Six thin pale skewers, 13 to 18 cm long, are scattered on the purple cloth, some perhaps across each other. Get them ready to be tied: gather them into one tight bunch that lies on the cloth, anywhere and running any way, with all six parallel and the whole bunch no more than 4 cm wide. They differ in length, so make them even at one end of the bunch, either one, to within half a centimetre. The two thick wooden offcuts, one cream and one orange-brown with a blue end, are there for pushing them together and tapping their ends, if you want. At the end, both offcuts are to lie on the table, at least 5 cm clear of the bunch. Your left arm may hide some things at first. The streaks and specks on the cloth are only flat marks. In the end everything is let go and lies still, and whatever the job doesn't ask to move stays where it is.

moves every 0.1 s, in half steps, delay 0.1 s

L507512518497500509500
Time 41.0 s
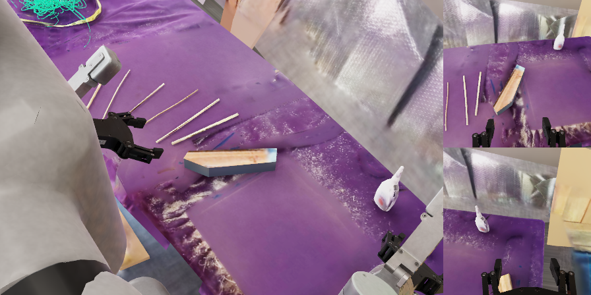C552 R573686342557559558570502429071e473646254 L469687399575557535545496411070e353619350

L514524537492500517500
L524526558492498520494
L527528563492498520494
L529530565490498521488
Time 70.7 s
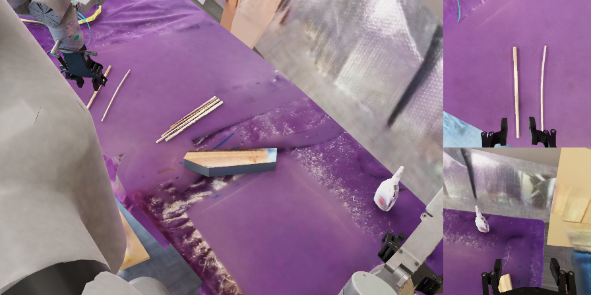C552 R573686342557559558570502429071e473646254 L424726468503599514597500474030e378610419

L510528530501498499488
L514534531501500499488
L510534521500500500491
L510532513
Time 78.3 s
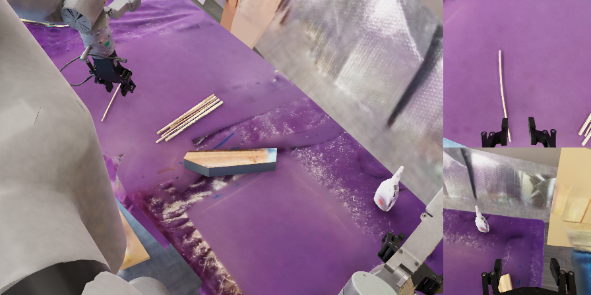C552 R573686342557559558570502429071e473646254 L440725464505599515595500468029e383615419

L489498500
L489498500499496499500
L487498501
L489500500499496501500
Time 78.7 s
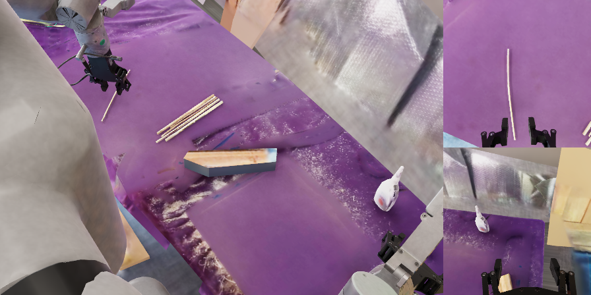C552 R573686342557559558570502429071e473646254 L438725465505599515595500470029e382614419

L489500500500496500500
L487498501500494500500
L490498499
hold
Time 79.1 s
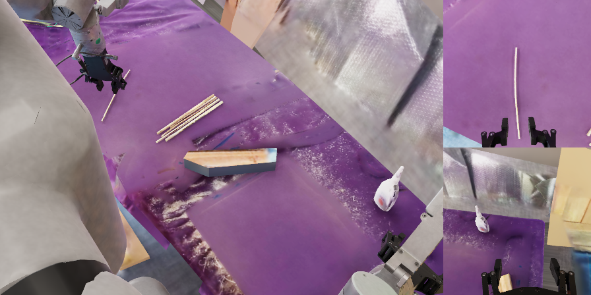C552 R573686342557559558570502429071e473646254 L436725465504599515596500472029e381613419

hold
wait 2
L504510510500500500494
L507520521500500500494
L513530527499500499488
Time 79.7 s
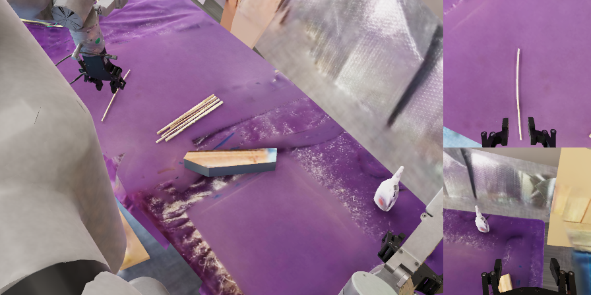C552 R573686342557559558570502429071e473646254 L435726466504599515596501472027e382614419

L514536528499500499491
L511536523500500500494
L510534513
L507526504
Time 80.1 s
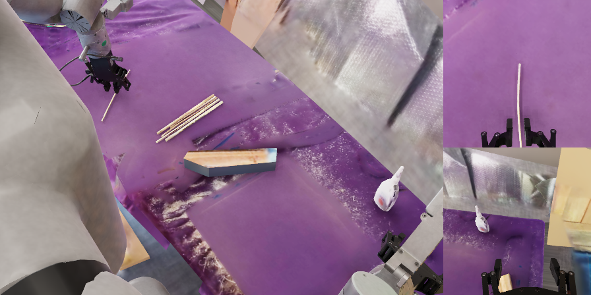C552 R573686342557559558570502429071e473646254 L437733472504599515596501472016e389620419

L506520500
L504516499499500499494
L504512499499500499494
L503508497500500500495
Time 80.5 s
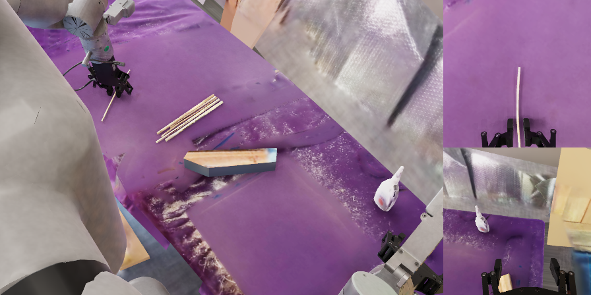C552 R573686342557559558570502429071e473646254 L437737472504599514596500473011e392622418

L504506499
L504506499500500500494
L504504499500500500495
L504502499500502500495
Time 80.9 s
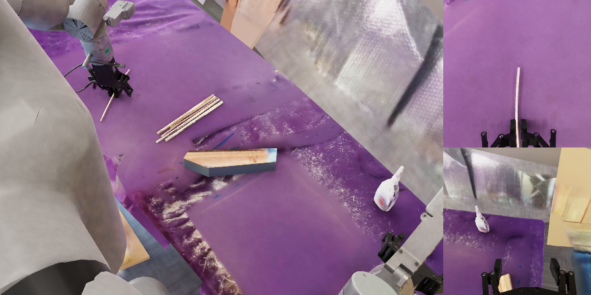C552 R573686342557559558570502429071e473646254 L437737472504599515596500473006e392623418

L504502499500502500495
L513482496500506500495
L521462493499512499495
L541460487499518499504
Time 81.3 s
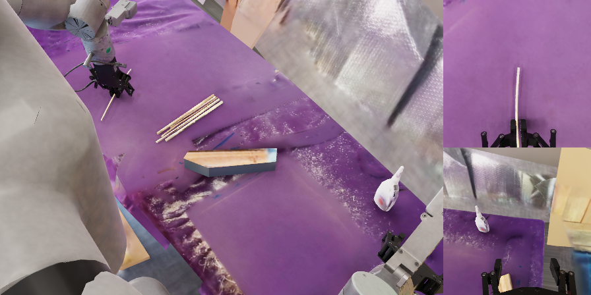C552 R573686342557559558570502429071e473646254 L439735471504599514595500470006e392622418

L552472484500522500500
L571484477501524499500
L575492476501524499500
L578498473499524499500
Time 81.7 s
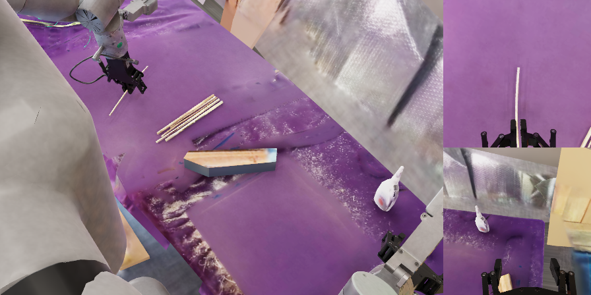C552 R573686342557559558570502429071e473646254 L450730467506599514589501454006e394621420

L576498474499524499500
L576498477499524499500
L575500476499524499500e542520494
L571502477500522497500e542518494
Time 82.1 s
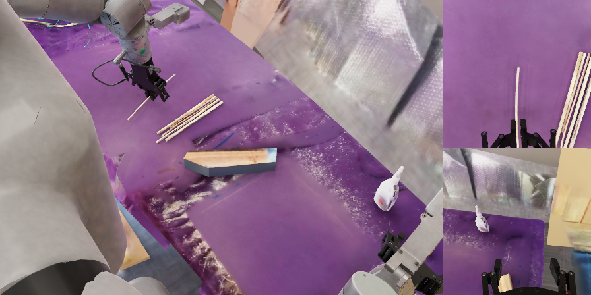C552 R573686342557559558570502429071e473646254 L463730463508599512580501440006e401624420

L562504480500516497500
L548504486500514500500
L538506487500512500500
L531506488500510500500
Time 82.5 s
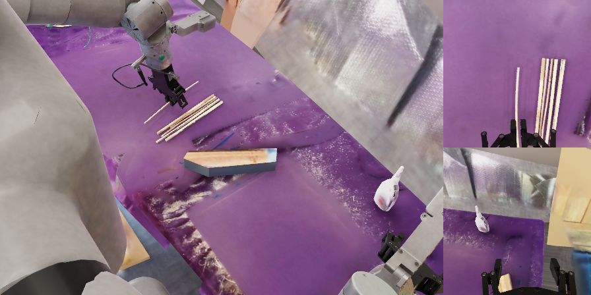C552 R573686342557559558570502429071e473646254 L473731460510599511573500432006e408626419

L525506491500508500500
L518502496
L513504496500504500500
L510508496500504500500
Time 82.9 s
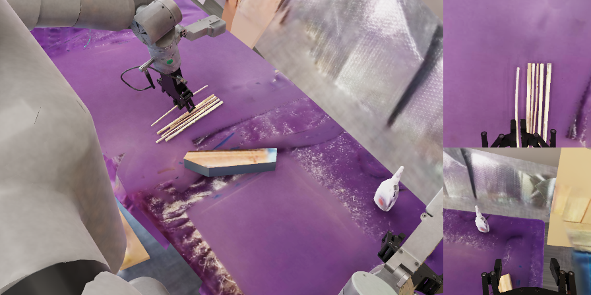C552 R573686342557559558570502429071e473646254 L476732459511599511571500429006e411626419

L511508494499504499500
L510510499500504500500
L507512501
L507512499
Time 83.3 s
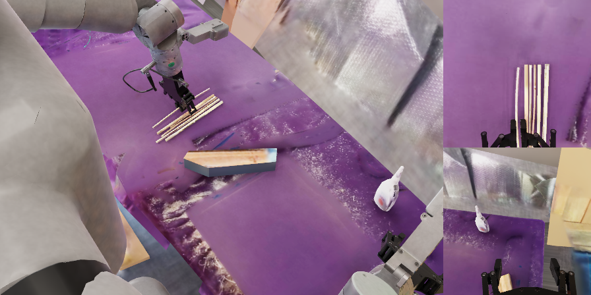C552 R573686342557559558570502429071e473646254 L477734458511599511569500428006e412627418

L504506499
L504500499e506492506
L504500499e504492507
L501498504
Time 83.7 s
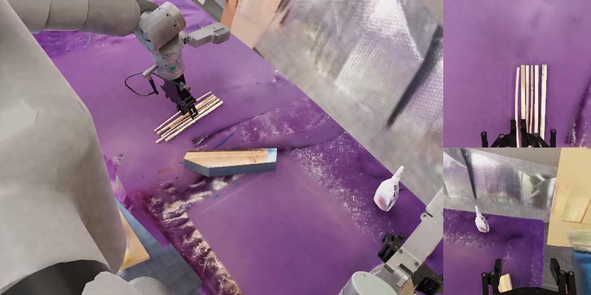C552 R573686342557559558570502429071e473646254 L478736457511599510569500428006e414627418

L501498504
hold
hold
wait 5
L500500500500502500514
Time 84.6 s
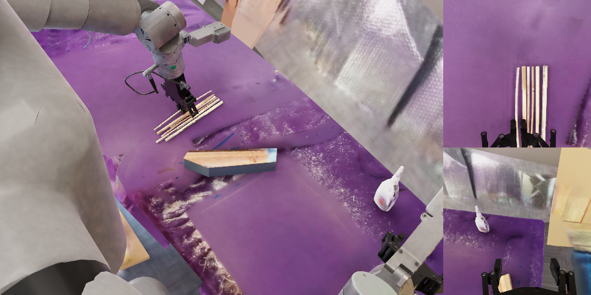C552 R573686342557559558570502429071e473646254 L478735458511599511569500427006e414626419

L500500500500502500507
hold
hold
hold
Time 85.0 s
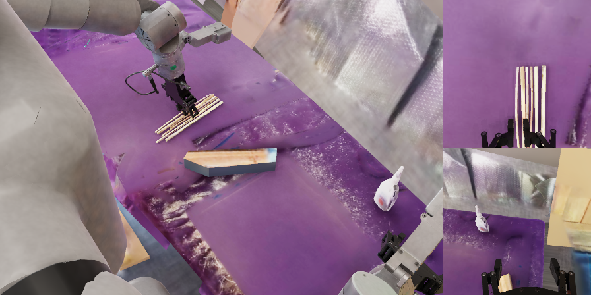C552 R573686342557559558570502429071e473646254 L478735458511599511568500427013e414626419

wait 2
L500498500
L500496500
L508486494500500500520
L518476487499500499519
L525472483499500499540
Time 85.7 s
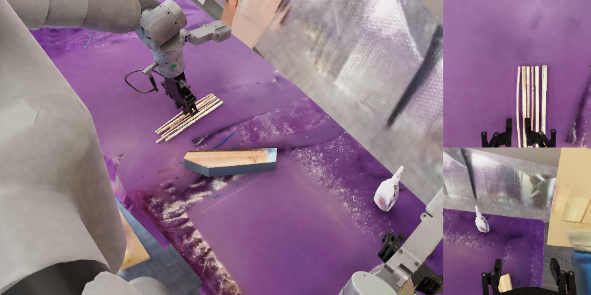C552 R573686342557559558570502429071e473646254 L479733457511599511568500427029e414626419

L523474486499500499531
L515484490499500499520
L507494496500500500505
hold
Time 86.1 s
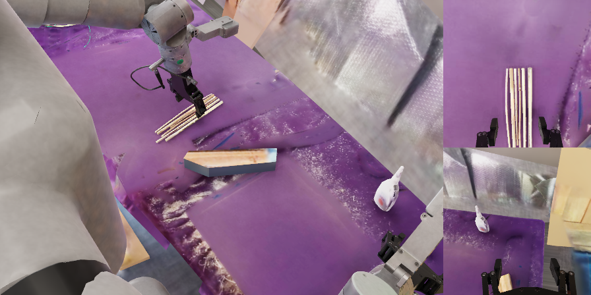C552 R573686342557559558570502429071e473646254 L481730456511599510568500427059e413625419

L503498497
L504498496
L504500496
L503500497
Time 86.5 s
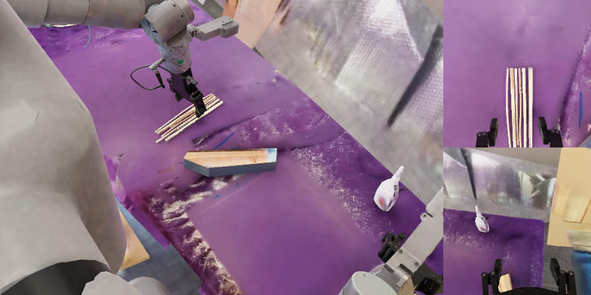C552 R573686342557559558570502429071e473646254 L482729456511599511568500427059e414626419

hold
L503500497
L503500497
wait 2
L501510496499500499496
L501520496
L499526499
L499524499
L500518500
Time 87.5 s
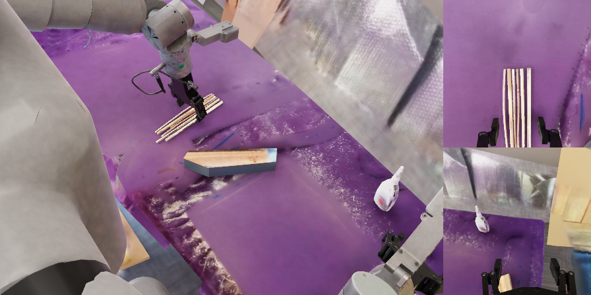C552 R573686342557559558570502429071e473646254 L482733455512599510568499427056e415626418

L499516501
L500512503501500501495
L499508501501500501495
L501504501500500500494
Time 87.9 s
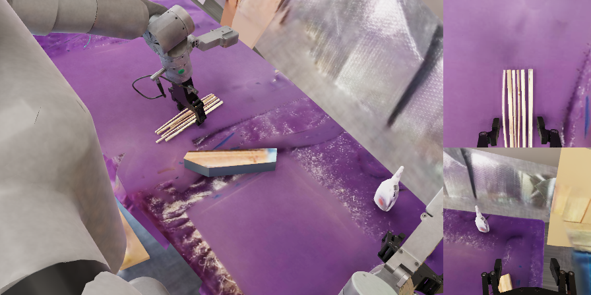C552 R573686342557559558570502429071e473646254 L482736455511599510568499427052e417627418

L499502501500500500494
L499500501501500501494
hold
hold
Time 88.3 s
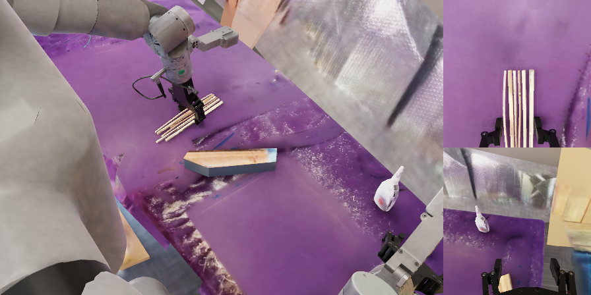C552 R573686342557559558570502429071e473646254 L482736455511599510569500427046e417627418

hold
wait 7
L500500500500500500495
L500500500500500500495
L500500500500500500494
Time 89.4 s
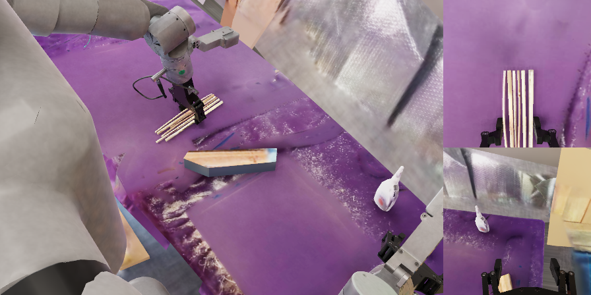C552 R573686342557559558570502429071e473646254 L482736455511599510569500427041e417627418

hold
hold
hold
hold
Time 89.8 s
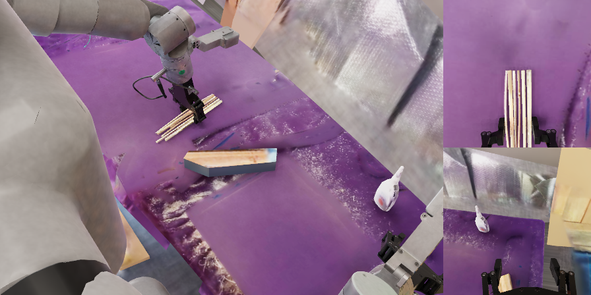C552 R573686342557559558570502429071e473646254 L482736455511599510569500427038e417627418

hold
L500500500500500500495
L500500500500500500495
L500502500500500500494
L500502500500500500495
hold
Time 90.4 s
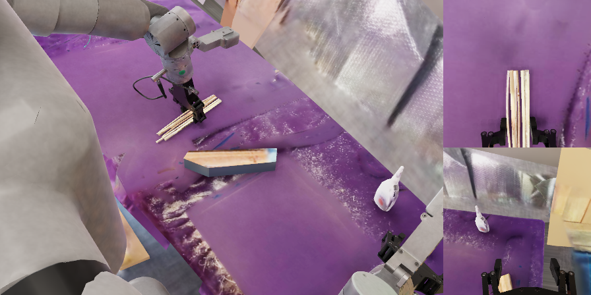C552 R573686342557559558570502429071e473646254 L482736455511599510568500427031e417627418

hold
L499498501500500500509
L499496501500500500509
L500492503500500500513
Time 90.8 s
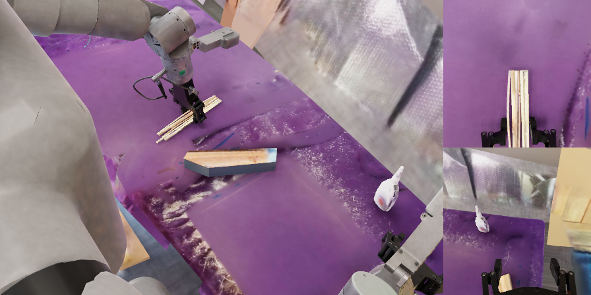C552 R573686342557559558570502429071e473646254 L482736455511599510568500427038e417627418

L497488503500500500508
L497470503503500497500
L494458500
L486444494504500496513
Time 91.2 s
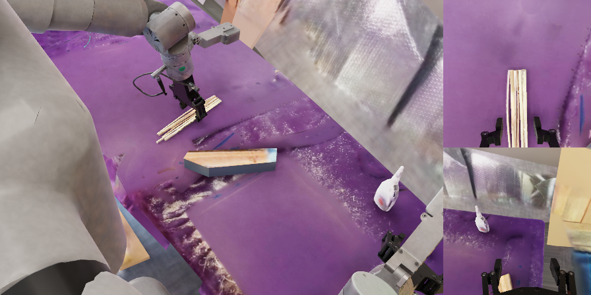C552 R573686342557559558570502429071e473646254 L482731455512599511568500427045e412626419

L483434489507500493513
L477438486507502493520e429468515
L477448483506502494513e439468513
L483472492503500497508
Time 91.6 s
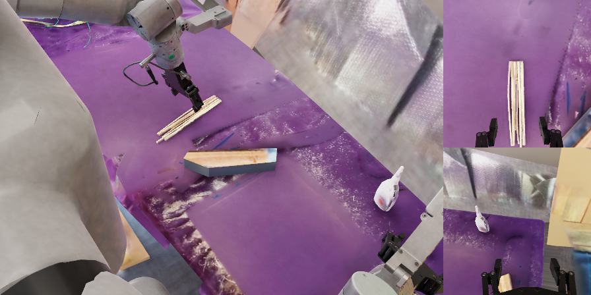C552 R573686342557559558570502429071e473646254 L479719452517597515568500427067e402622421

L490492496
L494498500
hold
hold
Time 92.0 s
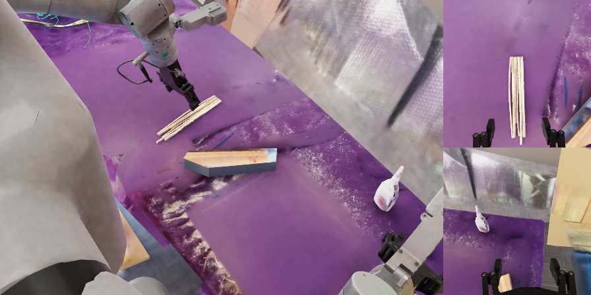C552 R573686342557559558570502429071e473646254 L478718451517597515568499427069e399620422

hold
hold
hold
hold
hold
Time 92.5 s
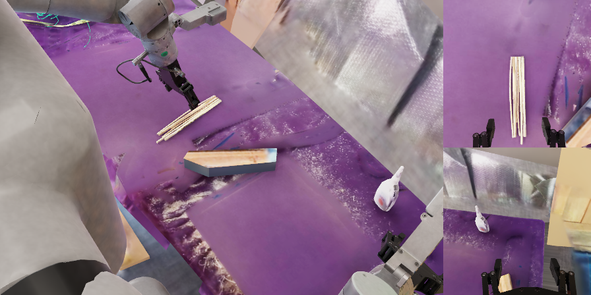C552 R573686342557559558570502429071e473646254 L478718451517597515568499427069e399620422

hold
hold
hold
hold
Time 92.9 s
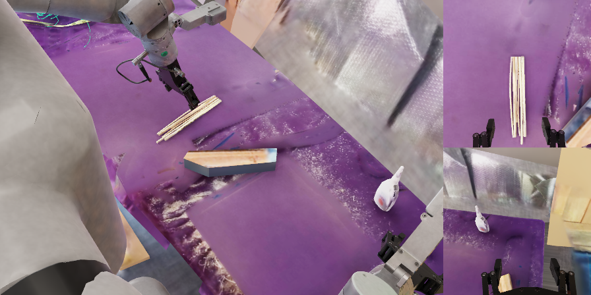C552 R573686342557559558570502429071e473646254 L478718451517597515568500427069e399620422

hold
hold
hold
hold
